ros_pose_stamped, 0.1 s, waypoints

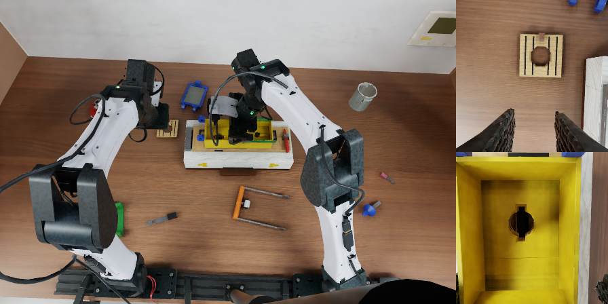R 408 18 127, 2 34 -94, 100 2 3, 89. L 408 234 141, 39 1 -92, 2 -100 0, 28. Camera -32 33 836, 45 0 -89, 3 -100 2
right_pose: {position: {x: 0.4079, y: 0.0177, z: 0.1265}, orientation: {x: -0.687, y: -0.706, z: -0.129, w: 0.112}}
right_gripper: {position: 0.0890}
left_pose: {position: {x: 0.4077, y: 0.2341, z: 0.1407}, orientation: {x: -0.980, y: -0.012, z: -0.197, w: 0.003}}
left_gripper: {position: 0.0277}

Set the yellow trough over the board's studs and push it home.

right_pose: {position: {x: 0.3993, y: 0.0278, z: 0.1290}, orientation: {x: -0.685, y: -0.707, z: -0.122, w: 0.127}}
left_pose: {position: {x: 0.4249, y: 0.2358, z: 0.1254}, orientation: {x: -0.976, y: -0.009, z: -0.218, w: -0.002}}
left_gripper: {position: 0.0274}
